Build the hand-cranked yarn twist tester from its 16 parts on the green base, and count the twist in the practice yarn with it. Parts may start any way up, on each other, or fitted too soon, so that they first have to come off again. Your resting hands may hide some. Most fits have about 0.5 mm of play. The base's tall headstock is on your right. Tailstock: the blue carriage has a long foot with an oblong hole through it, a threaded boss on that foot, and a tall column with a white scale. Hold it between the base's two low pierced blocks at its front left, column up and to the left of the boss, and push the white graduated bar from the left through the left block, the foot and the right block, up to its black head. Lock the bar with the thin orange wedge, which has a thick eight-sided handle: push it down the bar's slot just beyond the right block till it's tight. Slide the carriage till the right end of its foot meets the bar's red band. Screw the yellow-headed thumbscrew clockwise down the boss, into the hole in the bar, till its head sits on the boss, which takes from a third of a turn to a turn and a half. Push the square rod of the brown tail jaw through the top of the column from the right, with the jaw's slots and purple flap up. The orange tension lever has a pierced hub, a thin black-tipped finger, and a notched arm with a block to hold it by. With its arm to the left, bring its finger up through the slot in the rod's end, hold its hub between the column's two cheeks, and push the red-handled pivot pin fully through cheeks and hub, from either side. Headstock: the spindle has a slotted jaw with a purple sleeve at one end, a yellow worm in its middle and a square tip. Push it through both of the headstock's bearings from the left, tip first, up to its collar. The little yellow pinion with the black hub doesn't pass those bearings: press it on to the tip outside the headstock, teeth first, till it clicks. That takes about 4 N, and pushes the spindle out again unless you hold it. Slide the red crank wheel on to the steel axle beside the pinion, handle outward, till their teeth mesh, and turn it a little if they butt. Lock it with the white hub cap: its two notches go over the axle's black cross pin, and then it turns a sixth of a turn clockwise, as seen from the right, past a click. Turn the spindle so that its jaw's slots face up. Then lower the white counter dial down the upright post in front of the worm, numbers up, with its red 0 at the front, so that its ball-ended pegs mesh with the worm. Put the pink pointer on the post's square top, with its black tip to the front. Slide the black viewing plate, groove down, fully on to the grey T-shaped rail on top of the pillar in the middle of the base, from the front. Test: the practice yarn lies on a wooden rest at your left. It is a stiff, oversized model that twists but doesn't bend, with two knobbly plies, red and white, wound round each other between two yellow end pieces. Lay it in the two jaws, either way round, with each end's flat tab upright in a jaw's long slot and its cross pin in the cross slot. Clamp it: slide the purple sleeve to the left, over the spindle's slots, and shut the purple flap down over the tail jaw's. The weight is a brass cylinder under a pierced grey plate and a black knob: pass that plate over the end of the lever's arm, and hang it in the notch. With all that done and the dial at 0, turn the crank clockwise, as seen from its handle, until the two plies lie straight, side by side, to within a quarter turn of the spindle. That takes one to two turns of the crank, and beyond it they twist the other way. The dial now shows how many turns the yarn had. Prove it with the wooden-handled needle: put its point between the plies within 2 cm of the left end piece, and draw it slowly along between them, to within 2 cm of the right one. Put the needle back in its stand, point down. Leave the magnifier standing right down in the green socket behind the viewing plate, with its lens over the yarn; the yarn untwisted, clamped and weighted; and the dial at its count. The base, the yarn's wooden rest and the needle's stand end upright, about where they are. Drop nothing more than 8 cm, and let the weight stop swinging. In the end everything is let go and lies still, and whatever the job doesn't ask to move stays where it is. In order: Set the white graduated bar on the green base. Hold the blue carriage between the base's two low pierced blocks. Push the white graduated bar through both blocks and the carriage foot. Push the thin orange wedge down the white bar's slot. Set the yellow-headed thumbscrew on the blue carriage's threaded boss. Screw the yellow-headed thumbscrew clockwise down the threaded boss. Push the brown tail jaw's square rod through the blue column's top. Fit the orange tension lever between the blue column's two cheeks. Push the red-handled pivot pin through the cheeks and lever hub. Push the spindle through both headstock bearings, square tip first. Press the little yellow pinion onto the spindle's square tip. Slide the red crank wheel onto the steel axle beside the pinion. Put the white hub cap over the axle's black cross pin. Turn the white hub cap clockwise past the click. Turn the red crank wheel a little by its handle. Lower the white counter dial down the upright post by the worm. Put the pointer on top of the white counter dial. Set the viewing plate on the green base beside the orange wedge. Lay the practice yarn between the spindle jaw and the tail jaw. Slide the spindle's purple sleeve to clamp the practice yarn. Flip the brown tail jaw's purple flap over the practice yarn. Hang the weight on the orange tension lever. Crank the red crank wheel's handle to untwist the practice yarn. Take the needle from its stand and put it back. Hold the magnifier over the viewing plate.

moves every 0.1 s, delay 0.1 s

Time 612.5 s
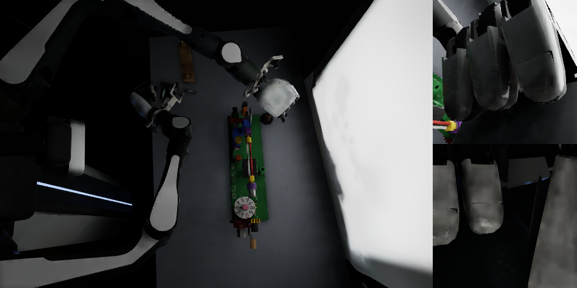C573 R449698364519575564596499473033 L545679343498600498573500432038

R498515508
R498515506
R496512504
R496508503
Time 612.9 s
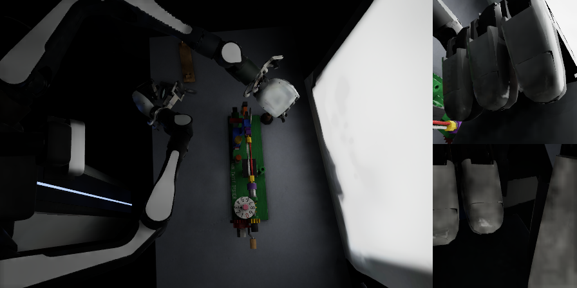C573 R450701367519575564596498473033 L545679343498600498573500432038

R496507503
R497508503
R497509503
R497509503
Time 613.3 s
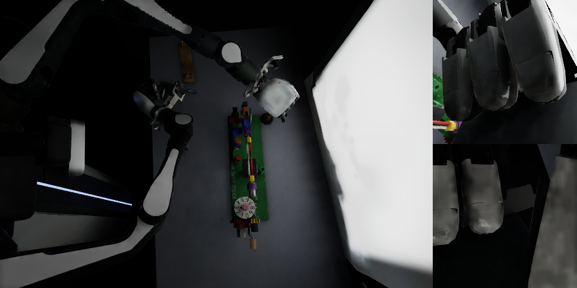C573 R450704368519575564596498474033 L545679343498600498573500432038

R497506502
R497503501
R497502500
R497501500
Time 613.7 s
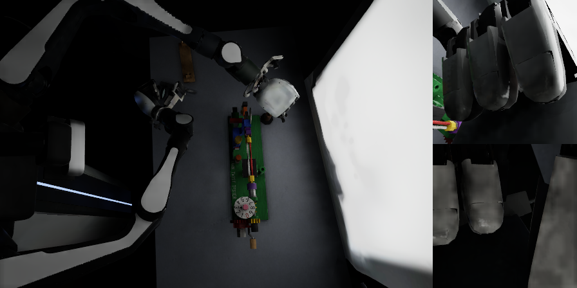C573 R450705369519575564596499474033 L545679343498600498573500432038

R498501499
R498501499
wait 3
R500500500500500500469
R500500500500500500469
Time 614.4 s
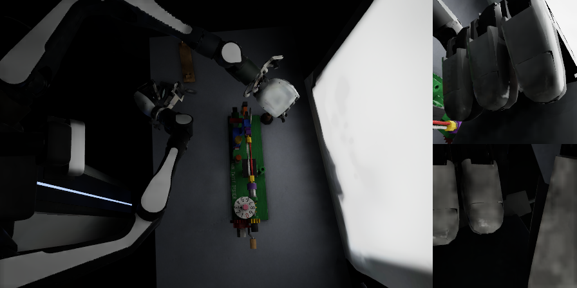C573 R449706369518575564596499474026 L545679343498600498573500432038

R500500500500500500483
hold
hold
hold
